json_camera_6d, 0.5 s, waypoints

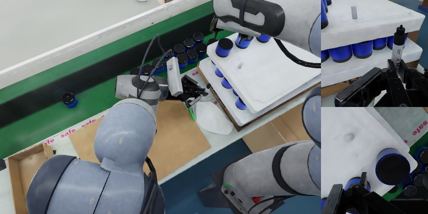R 255 -255 870, 0 40 92, -96 -26 11, 88. L 171 -57 887, 93 3 36, 12 91 -40, 13. Camera 970, 0 -40 -92
{"right": {"position": [0.255, -0.255, 0.870], "rotation": [-0.279, 0.879, -0.387, -0.960, -0.256, 0.113], "gripper": 0.088}, "left": {"position": [0.171, -0.057, 0.887], "rotation": [0.342, -0.414, -0.844, 0.121, 0.910, -0.397], "gripper": 0.013}}

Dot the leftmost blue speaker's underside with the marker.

{"right": {"position": [0.255, -0.236, 0.906], "rotation": [-0.281, 0.881, -0.380, -0.960, -0.258, 0.110], "gripper": 0.088}, "left": {"position": [0.171, -0.057, 0.887], "rotation": [0.342, -0.414, -0.844, 0.121, 0.910, -0.397], "gripper": 0.000}}
